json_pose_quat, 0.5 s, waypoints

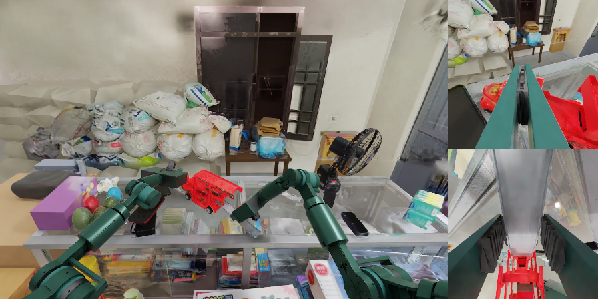R 661 -53 47, 39 46 -80, -76 65 1, 36. L 855 192 112, 89 -29 -35, -31 -95 0, 0. Base. Camera 46 -1 614, 90 0 -44, 0 -100 0
{"right": {"position": [0.661, -0.053, 0.047], "rotation": [0.287, -0.395, 0.861, 0.138], "gripper": 0.036}, "left": {"position": [0.855, 0.192, 0.112], "rotation": [0.090, 0.811, -0.131, 0.563], "gripper": 0.000}, "base": [0.000, 0.000, 0.000]}

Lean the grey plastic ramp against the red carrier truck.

{"right": {"position": [0.662, -0.053, 0.042], "rotation": [0.286, -0.394, 0.862, 0.138], "gripper": 0.031}}
